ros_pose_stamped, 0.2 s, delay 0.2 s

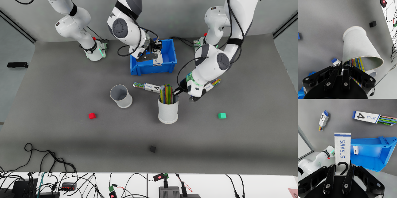R 241 60 325, -41 43 -80, -11 -90 -43, 42. L 511 164 224, 2 -42 -91, 61 -72 34, 9. Camera 801 35 941, -34 -4 -94, 0 100 -4
right_pose: {position: {x: 0.2415, y: 0.0602, z: 0.3245}, orientation: {x: -0.949, y: 0.004, z: 0.218, w: 0.228}}
right_gripper: {position: 0.0423}
left_pose: {position: {x: 0.5112, y: 0.1636, z: 0.2241}, orientation: {x: 0.925, y: 0.316, z: -0.058, w: 0.205}}
left_gripper: {position: 0.0094}

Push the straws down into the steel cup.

right_pose: {position: {x: 0.1418, y: 0.0329, z: 0.2209}, orientation: {x: -0.998, y: -0.044, z: 0.032, w: 0.035}}
right_gripper: {position: 0.0021}
left_pose: {position: {x: 0.5143, y: 0.2549, z: 0.2141}, orientation: {x: 0.873, y: 0.406, z: -0.210, w: 0.168}}
left_gripper: {position: 0.0000}
